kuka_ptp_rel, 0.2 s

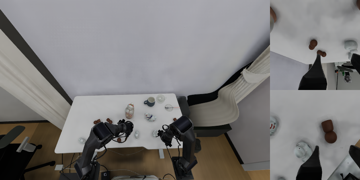R joints 29 114 -19 59 -18 30, 202 -254 74, 25 -16 -96, -83 -55 -12, 65. L joints -48 124 -62 45 55 32, 289 149 127, 30 51 -81, -89 45 -5, 66. Camera -54 11 1057, 63 -3 -78, -5 -100 1

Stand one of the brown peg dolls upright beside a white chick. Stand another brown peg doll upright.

R: PTP_REL {A1 9.44, A2 3.81, A3 -0.25, A4 8.26, A5 -5.67, A6 -1.67}
R: GRIP(65.8)
L: PTP_REL {A1 3.43, A2 1.32, A3 0.46, A4 5.71, A5 -3.37, A6 2.36}
L: GRIP(66.3)
